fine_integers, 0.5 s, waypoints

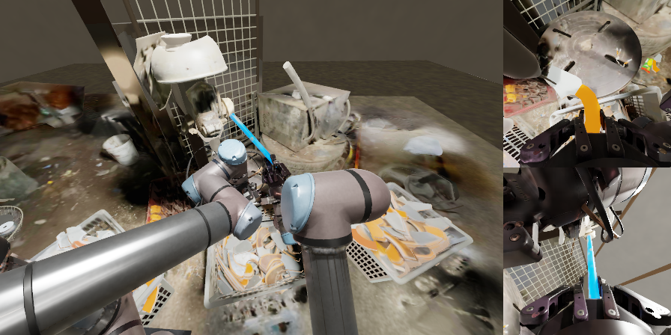R 570 -33 591, 77 27 58, -32 -63 71, 31. L 498 89 449, 25 2 -97, 2 -100 -2, 35. Camera 76 5 1016, 72 5 -69, 5 -100 -3
57013,-3268,59129,9261,7696,21968,3070,49762,8888,44896,-30952,-281,-3927,3519

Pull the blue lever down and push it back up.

57473,-2894,58540,9030,7517,22175,3117,49771,8884,44893,-30938,-271,-3933,31
